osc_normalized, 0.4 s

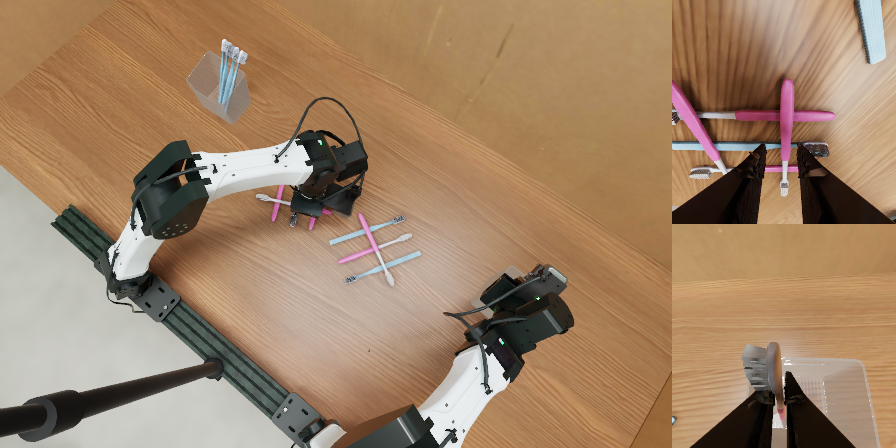R 471 -374 133, 75 -3 -67, -5 -100 -1, 5. L 365 74 43, -7 10 -99, -91 -42 2, 30. Camera 170 -147 946, 21 15 -97, 62 -79 1

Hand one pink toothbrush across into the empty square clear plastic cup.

[-0.001, -0.001, -0.002, 0.000, 0.000, 0.000, 1.00, -0.040, -0.008, -0.097, 0.000, 0.000, 0.000, 0.26]
